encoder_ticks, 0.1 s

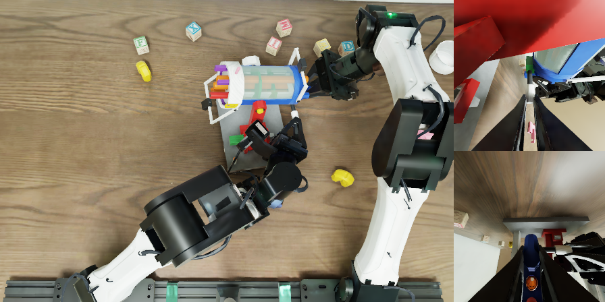R joints -4 136 116 -77 -39 76, 440 -172 91, -6 63 -77, -99 -13 -2, 20. L joints -59 133 58 67 -38 -83, 363 -146 82, 93 -35 -11, 3 -23 97, 13. Camera 40 33 856, 32 -3 -95, 0 -100 4
2003,3592,3367,1168,1601,2911,20,1378,3557,2704,2808,1613,1100,13

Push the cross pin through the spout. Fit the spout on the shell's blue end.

2004,3597,3375,1159,1594,2909,0,1382,3558,2704,2810,1618,1103,0
